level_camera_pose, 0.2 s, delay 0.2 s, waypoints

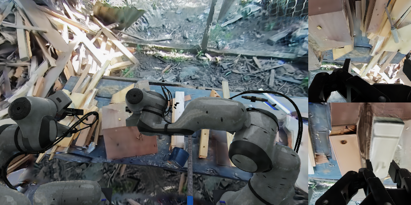R -99 912 541, -4 94 35, -100 -3 -5, 34. L -405 759 446, 0 88 48, -100 -2 3, 89. Camera 1159, -1 83 55, 100 1 0
R475728385496594535400497495034 L399690362500588548400498503089

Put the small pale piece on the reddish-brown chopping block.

R456728386499594534400500498000
